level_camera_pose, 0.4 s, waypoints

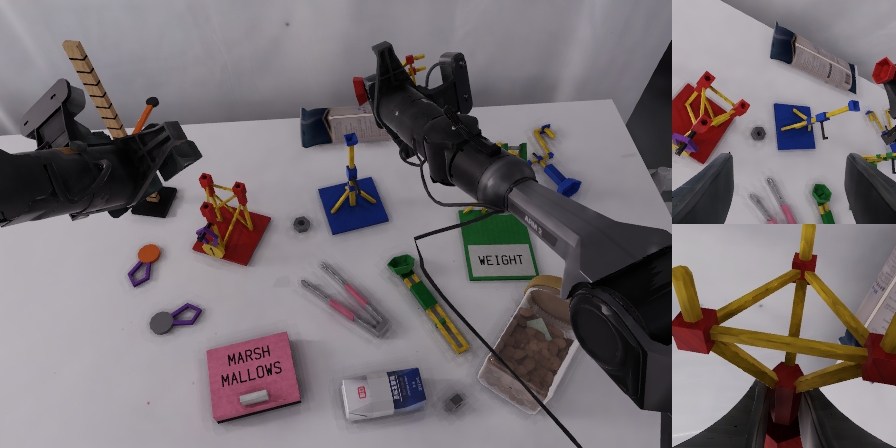R 35 497 583, -35 34 87, 24 93 -27, 16. L -201 424 383, 34 63 69, 81 -57 12, 56. Camera 707, -3 82 58, 100 4 0
R509624396465534587524593473016 L450606346534563569581443512056

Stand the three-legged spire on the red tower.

R490618386437531571483584449013 L459603361546558567569429515056
